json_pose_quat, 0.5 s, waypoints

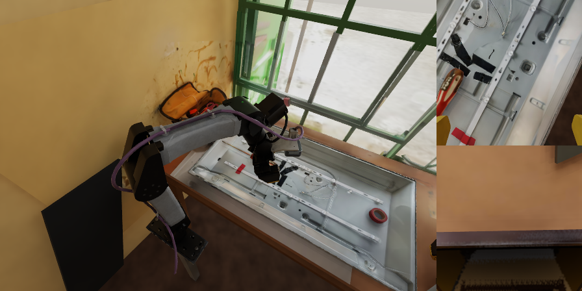R 363 -512 46, -12 2 -99, -7 -100 -2, 88. L 289 62 215, 25 -45 -86, -89 -45 -2, 92. Camera -119 4 722, 56 36 -75, 54 -84 0
{"right": {"position": [0.363, -0.512, 0.046], "rotation": [0.010, -0.998, 0.032, 0.060], "gripper": 0.088}, "left": {"position": [0.289, 0.062, 0.215], "rotation": [0.130, 0.820, -0.506, 0.235], "gripper": 0.092}}

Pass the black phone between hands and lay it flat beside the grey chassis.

{"right": {"position": [0.364, -0.521, 0.018], "rotation": [-0.002, -0.998, 0.018, 0.066], "gripper": 0.046}, "left": {"position": [0.289, 0.064, 0.208], "rotation": [0.126, 0.829, -0.499, 0.220], "gripper": 0.093}}
